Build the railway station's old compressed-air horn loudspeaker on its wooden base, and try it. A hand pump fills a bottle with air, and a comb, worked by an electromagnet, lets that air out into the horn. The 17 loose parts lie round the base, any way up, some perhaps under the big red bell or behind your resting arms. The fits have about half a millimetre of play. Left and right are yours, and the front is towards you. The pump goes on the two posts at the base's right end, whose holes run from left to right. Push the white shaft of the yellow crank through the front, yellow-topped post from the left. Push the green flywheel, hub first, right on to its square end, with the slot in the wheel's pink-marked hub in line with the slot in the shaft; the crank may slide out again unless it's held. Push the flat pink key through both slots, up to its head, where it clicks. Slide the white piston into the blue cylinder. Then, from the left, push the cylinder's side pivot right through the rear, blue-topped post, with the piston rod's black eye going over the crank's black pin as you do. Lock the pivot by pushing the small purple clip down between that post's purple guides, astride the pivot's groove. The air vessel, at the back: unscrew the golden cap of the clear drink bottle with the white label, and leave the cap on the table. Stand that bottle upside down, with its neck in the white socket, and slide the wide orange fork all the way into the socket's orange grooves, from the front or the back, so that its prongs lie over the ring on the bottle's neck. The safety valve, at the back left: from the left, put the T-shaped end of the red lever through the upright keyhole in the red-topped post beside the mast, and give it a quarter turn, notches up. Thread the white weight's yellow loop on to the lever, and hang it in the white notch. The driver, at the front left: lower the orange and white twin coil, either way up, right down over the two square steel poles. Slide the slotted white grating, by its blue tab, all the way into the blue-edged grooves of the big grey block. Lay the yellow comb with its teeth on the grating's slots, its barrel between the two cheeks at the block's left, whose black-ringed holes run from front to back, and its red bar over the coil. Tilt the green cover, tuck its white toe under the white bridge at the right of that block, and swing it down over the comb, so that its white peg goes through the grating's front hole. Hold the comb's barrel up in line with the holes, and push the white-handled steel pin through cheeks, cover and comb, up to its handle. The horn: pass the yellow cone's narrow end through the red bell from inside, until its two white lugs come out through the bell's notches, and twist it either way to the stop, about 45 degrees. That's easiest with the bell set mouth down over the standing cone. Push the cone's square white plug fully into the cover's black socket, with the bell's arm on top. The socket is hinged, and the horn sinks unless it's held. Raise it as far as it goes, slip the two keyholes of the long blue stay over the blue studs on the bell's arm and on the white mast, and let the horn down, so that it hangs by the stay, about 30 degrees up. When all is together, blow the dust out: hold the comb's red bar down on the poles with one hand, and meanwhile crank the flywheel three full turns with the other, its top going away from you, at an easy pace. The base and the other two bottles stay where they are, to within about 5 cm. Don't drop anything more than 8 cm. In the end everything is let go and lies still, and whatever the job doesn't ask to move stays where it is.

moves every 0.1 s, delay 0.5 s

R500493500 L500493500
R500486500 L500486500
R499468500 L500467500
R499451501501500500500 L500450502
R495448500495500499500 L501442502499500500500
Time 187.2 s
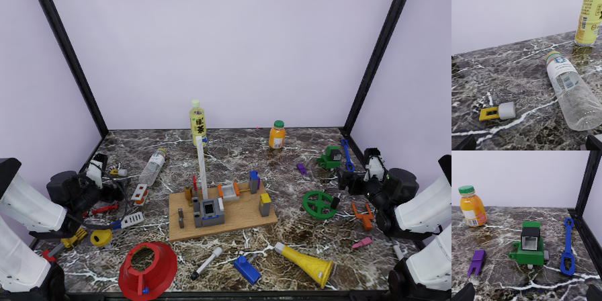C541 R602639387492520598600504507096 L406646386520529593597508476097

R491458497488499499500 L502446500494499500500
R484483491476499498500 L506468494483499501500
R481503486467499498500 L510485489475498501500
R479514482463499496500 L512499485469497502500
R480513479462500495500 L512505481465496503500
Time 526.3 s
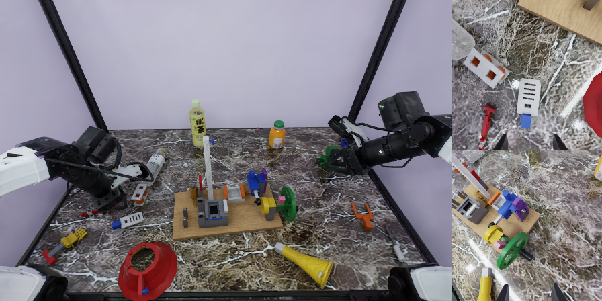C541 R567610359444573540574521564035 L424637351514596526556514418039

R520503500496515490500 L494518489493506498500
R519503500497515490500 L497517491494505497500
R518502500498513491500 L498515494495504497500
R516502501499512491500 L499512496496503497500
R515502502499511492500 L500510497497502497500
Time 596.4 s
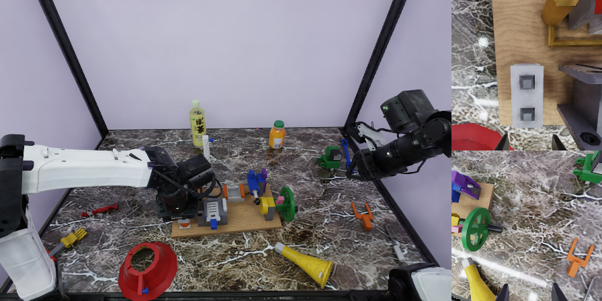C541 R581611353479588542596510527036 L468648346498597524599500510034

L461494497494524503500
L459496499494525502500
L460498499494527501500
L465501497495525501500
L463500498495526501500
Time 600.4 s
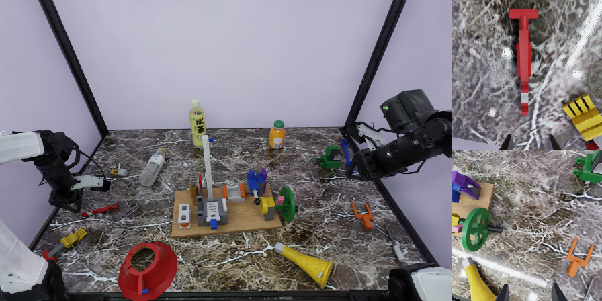C541 R581611353479588542596510527036 L383653358498600498534499406031

L502501501
L502500501
L502500500
hold
hold
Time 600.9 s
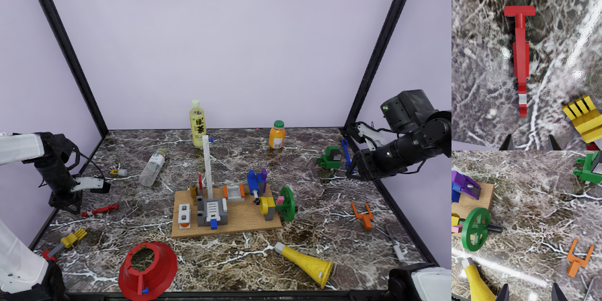C541 R581611353479588542596510527036 L383654357499600498533498406031

L502503501
L503507503500501500500
L503513504
L503517505
L503517506502501501500
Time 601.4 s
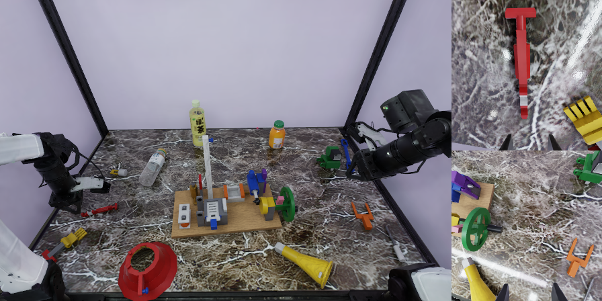C541 R581611353479588542596510527036 L383655358500600498533499405031

L502511507
L502508507503500501500
L501506507
L502508505
L502510503
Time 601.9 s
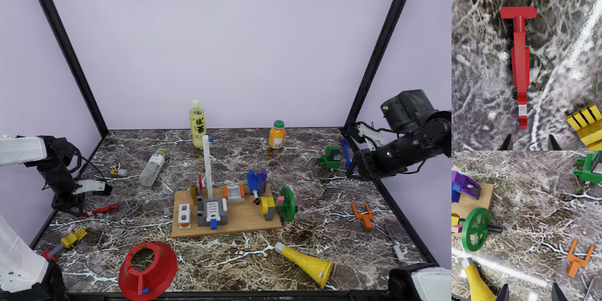C541 R581611353479588542596510527036 L383659357501600497533497406031

L502508503
L502506503
L502505504
L503503503
L503502502
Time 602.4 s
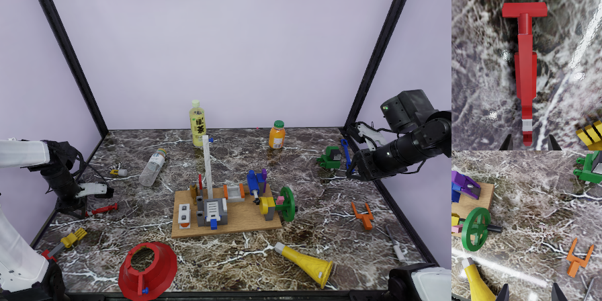C541 R581611353479588542596510527036 L383662358500600499533499405031

L503501502
L502500502
L503500502
L502500502
L502500502
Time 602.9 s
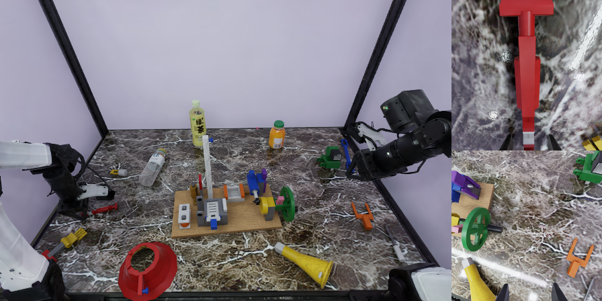C541 R581611353479588542596510527036 L383665359500600499533499405031

L502500502
L502500502
L502500502
L502500502
L502500502
L502500502
L502500502500500500470
L502500502500500500470
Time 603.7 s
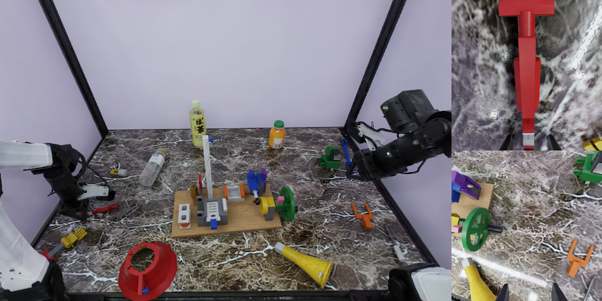C541 R581611353479588542596510527036 L383665359499600499533499406031

L501500500500500500483
L498500499500499500494
L498500499500499500494
L498500499499499500494
L499500499
hold
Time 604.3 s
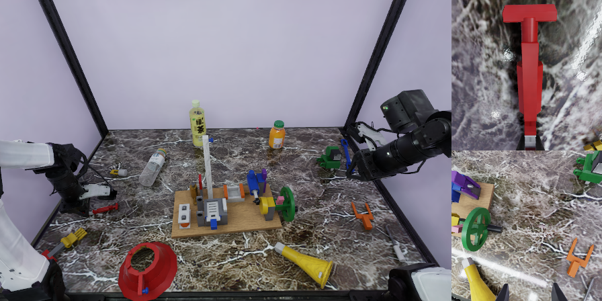C541 R581611353479588542596510527036 L384665359499600500532500405008

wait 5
R498499499501497498494
R496497498502495497494
R492493495504489494495
R489489492506485491500
R487485490509480489500 L499496500
R486482489511479488500 L500492500
R487481489512478487500 L501479500
R488481489511478486500 L503465500501501499493
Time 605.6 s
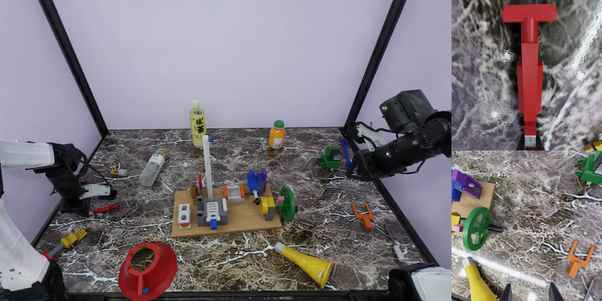C541 R580611353478588542595509530031 L384665359499600499532499405008

R490483491510480486500 L509454498501502498493
R492484492510482487500 L516446496501503497493
R494487493509484488500 L519447492500504497493
R495488493508485489500 L525448489499504495493
R495487494508486490500 L527451486498505495493
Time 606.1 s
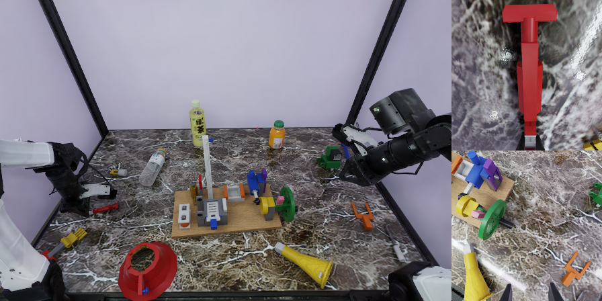C541 R572607349476586544584496553030 L384664360499600499532499405008

R495486494509486490500 L529450485498505494493
R498489496507490492500 L522461486499504495493
R498489496507490492500 L522460486499503495493
R497488496507489492500 L523459485498503495493
R494486494508487491500 L528452486499504494493
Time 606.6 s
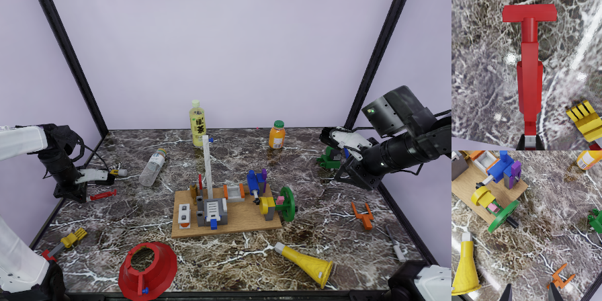C541 R567603345475585547568481571030 L388648362502600500530500405008

R496489496506490492500 L523460488500504495493
R496490496506490492500 L525463484499504494493
R496491497507489490500 L527463482498504494493
R493491496507487490500 L531459484499505494493
R491491495508485489500 L539464484499506492493
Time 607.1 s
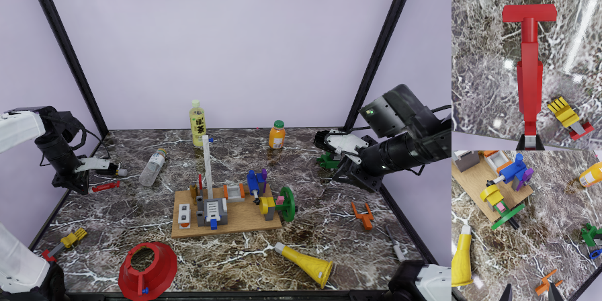C541 R563600343474583549554470579030 L396636360507600499525497403008

R492492496508485489500 L544473481497506491493
R493494496508486489500 L545481479496506490493
R493495496508486490500 L547485481497507489493
R493497496509486490500 L547488483498507489493
R492498496509486490500 L550490485499507488493
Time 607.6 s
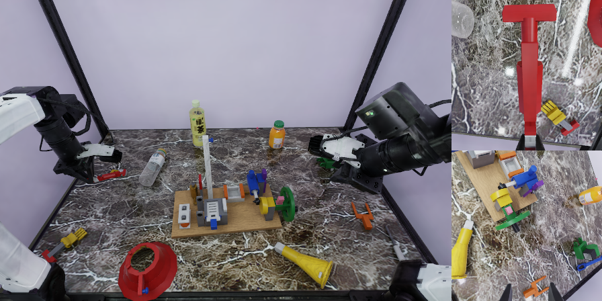C541 R559597340472582550538461584030 L405623360512599499519496402008

R495498499507490492500 L537491488499505490493
R495500500507491492500 L537492490500504490493
R494501500507490492500 L540493492500505489493
R490502498508487491500 L548494491500506488493
R492502499507490493500 L540494493500506490493
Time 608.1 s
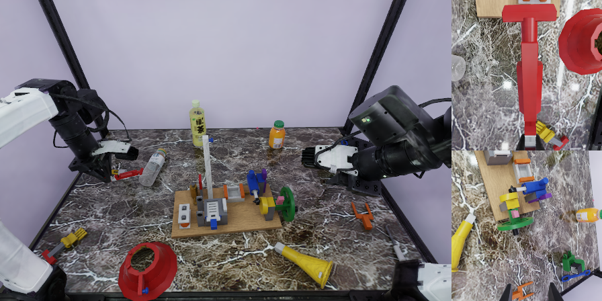C541 R555596337470581551516452586030 L422619355521598493509491401008

R492503500507490492500 L540494495501505490493
R491503500508489492500 L541493495501505489493
R488504499509487491500 L549492494502506487493
R491504500507490493500 L540491495502506488493
R491503501507490493500 L541490497502505488493
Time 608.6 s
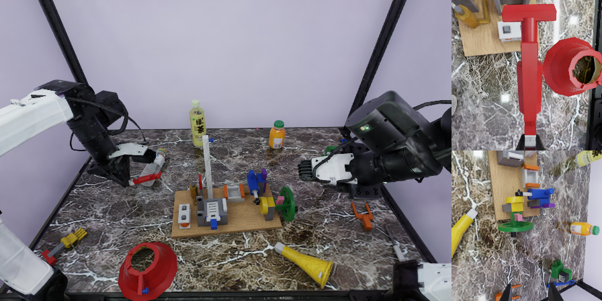C541 R552596335469580551499446584030 L436619351529595488500487401008

R490503501508489492500 L543490497501505487493
R487503499509487491500 L551490496501507486493
R490504499507490493500 L542490495501506488493
R490504500507490493500 L542489495502506487493
R490503500508489493500 L543487495502506487493
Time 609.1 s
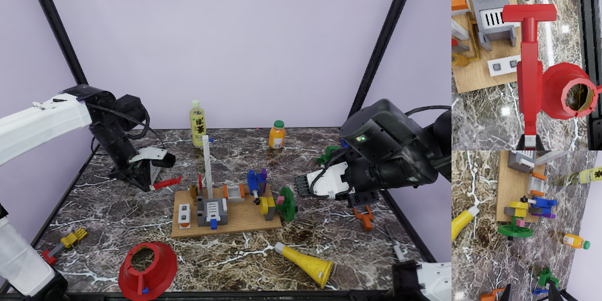C541 R549596332467579551483442579030 L450620347535592483491485401008

R488503498509487492500 L551487494502507485493
R490504500507490493500 L543488495501506487493
R490504500507490492500 L543488495501506487493
R490504500508489492500 L544487496501506486493
R488504497509487491500 L552485495501508484493
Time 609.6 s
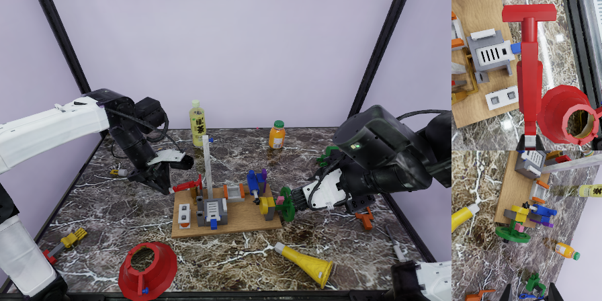C541 R545597331465579551467439572030 L463620346542588479483485403008

R490502499507490494500 L542486494501507486493
R491503500507490494500 L543487493501507486493
R490503500507490493500 L544486493501507486493
R488504498508488492500 L552485492501508484493
R490504499507491494500 L543486493501507486493
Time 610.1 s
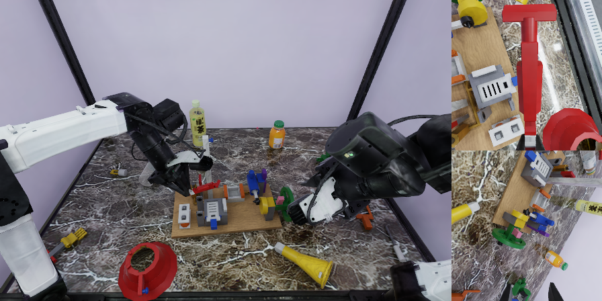C541 R542598328464578550452438562030 L477621344548584475475486404008

R493502501506493495500 L542489492500507486493
R495501502506495496500 L543490493500507485493
R495501502505495496500 L550491493501508484493
R495502502504496497500 L541490493501507486493
R497501503504498498500 L538490492501507486493
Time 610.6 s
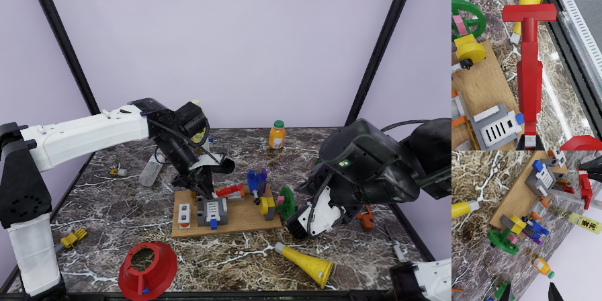C541 R538599326462578549439439551030 L492622342553579470466487407008

R498501503503500499500 L534488493501506486493
R498501503 L535487495501506486493
R499501503 L533488494501506487493
R499501503 L529488493501506488493
R499502502 L523486494501505489493
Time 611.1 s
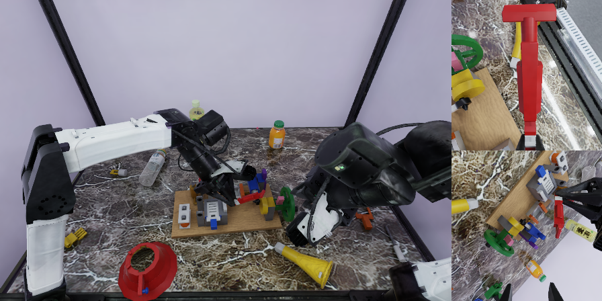C541 R537599326461578549434439544030 L505625339557574464459488410008

R499502501 L520484495501504489493
L519483496501504490493
L518484495501504490493
L518484495501504490493
L518486494501504490493
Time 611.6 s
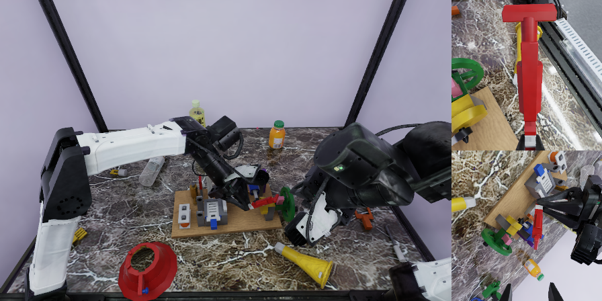C541 R536599326462577551433439543030 L514628338560570461454490412008

L516485494501504491493
L513484495501504492493
L511482496501503492493
L509481496501503492493
L507482495501503493493
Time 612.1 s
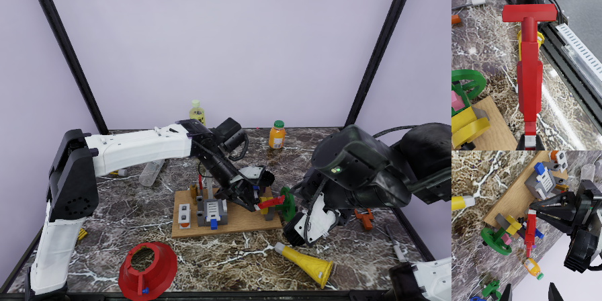C541 R536599326462577551433439542030 L518629338562568460452492412008

L507482496501503493493
L507484496502503493493
L505487497502502494493
L502491498502501496493
L500493499
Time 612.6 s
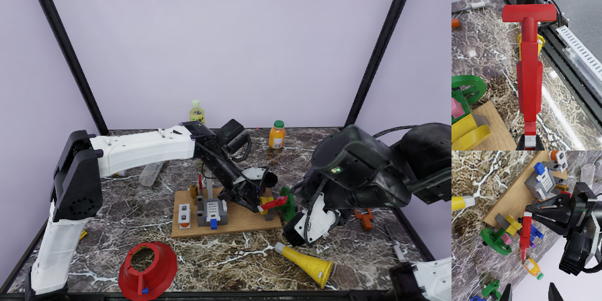C541 R536599326462577551433439542030 L520629338562567459451492413008

L498495500
L497496499
L497496499
L497497499
L498499500
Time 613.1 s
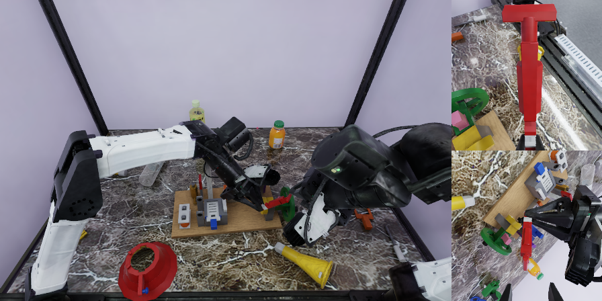C541 R536599326462577551433439542030 L522626337565563458449495414008

L498502500
L499504500
L499504500
L500503501
L500502501
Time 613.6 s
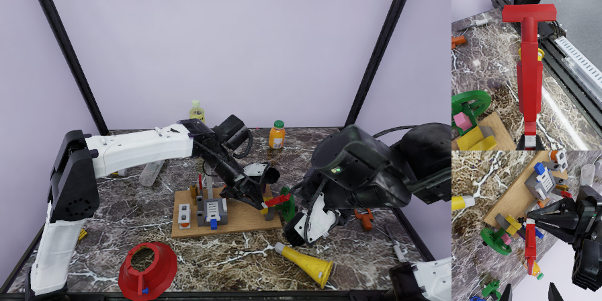C541 R536599326462577551433439542030 L522624337566563459449497414008

L500502501
L500502501
L500502501
L500502501
R500502502 L500502501
R499504504501501500500
R495510507501502501500 L500502501
R491513509502502502500 L500502501
R489514512503502502500
R489511514503502503500
R489508515503502503500
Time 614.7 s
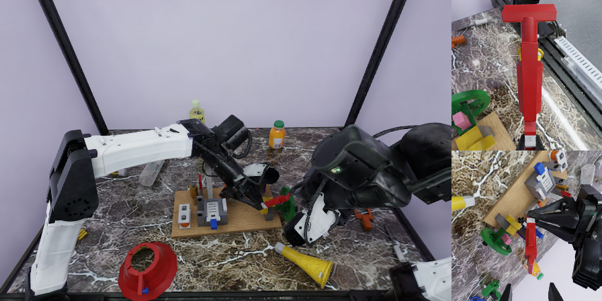C541 R536599326462577551433439542030 L522624336566563459449496414008

R491505513502502502500
R492504512502501502500
R493505511
R494506510
R494506509
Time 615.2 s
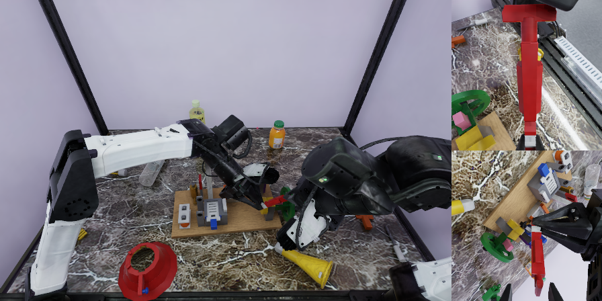C541 R534605328463577552433439543030 L522624336566563459449496414008

R494505507
R495505507
R496503506
R497502505
R498501504
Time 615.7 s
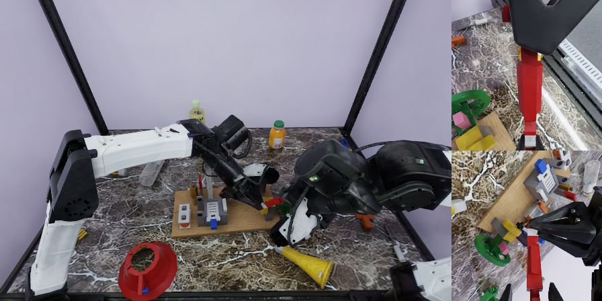C541 R532607331463576554434438542030 L522624336566563459449496414008

R498501503
R499501503
R499501503
R499501503
R499501502
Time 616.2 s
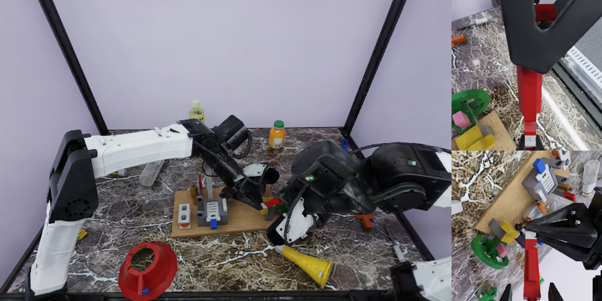C541 R531608332462575554435437542030 L522625336566563459449496414008

hold
hold
hold
hold
hold
R501500500500500500476
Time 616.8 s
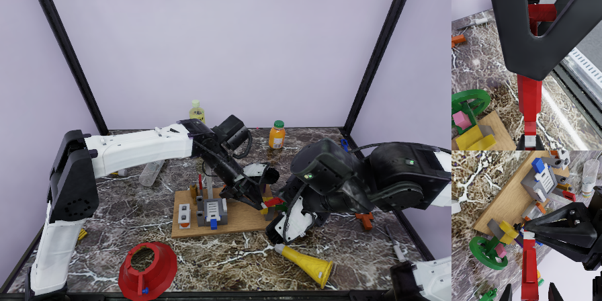C541 R531609332462575554435437542030 L522625337566563459449496414008

R501500500500500500476
R501500500500500500486
R500499501500500500493
R500499501500500500493
R500499501500500500493
hold
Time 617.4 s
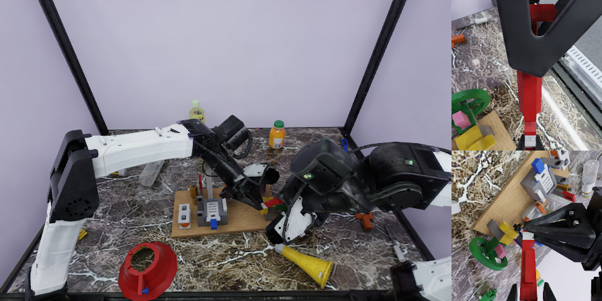C541 R531609332462575554435437542014 L522625337566563459449496414008

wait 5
L500499499500500500514
L500499499500501500514
L500499499500501500512
hold
hold
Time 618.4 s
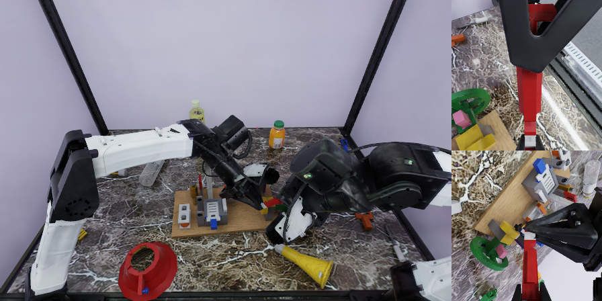C541 R531609333462576553434437542014 L522625337566563459449496414008

L499502499
R499498499 L500502499
hold
L497499502499499500500
R499498499 L495496505
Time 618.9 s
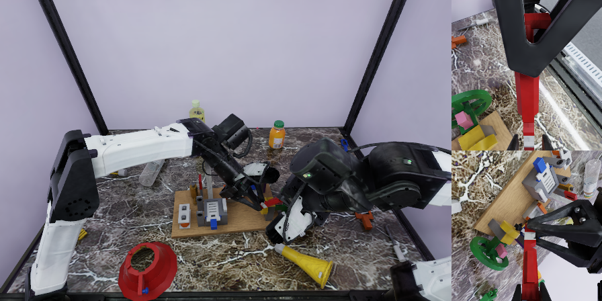C541 R531609333462576553434438542014 L522624337566563459449497414020

L488489509
L483483511
L480478514
L479476515
L483481508
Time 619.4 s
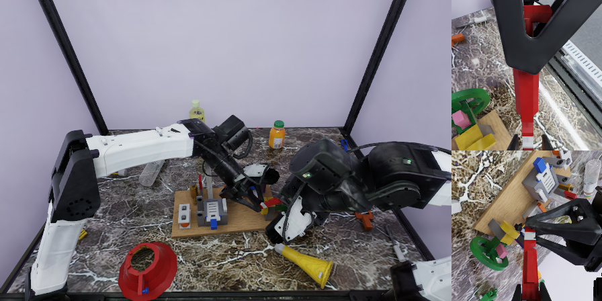C541 R531609333462576553434438542014 L522625337565564459449496414020

L489485501
L493487498
L495486498
L496486499500500497500
L497486499500500497500
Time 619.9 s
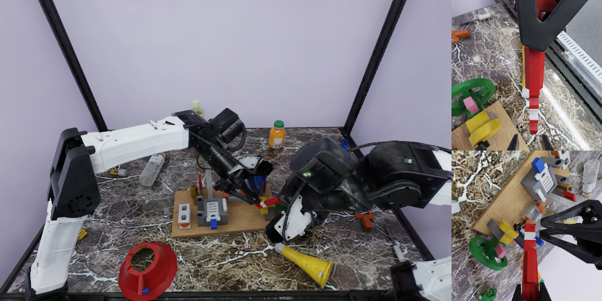C541 R531609333462575554435437542014 L517622341564565459450496414020

L497486500500500497500
L497487500500500497500
L497489501
L499492501
L500497500
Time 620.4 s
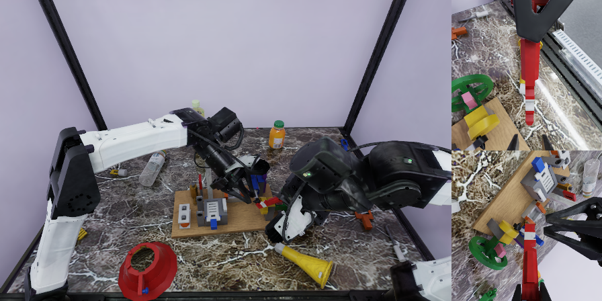C541 R531609333462575554435437542014 L516622341563565458449494414020

L501502500
L501503500
L501503500
L501503500
L501503500
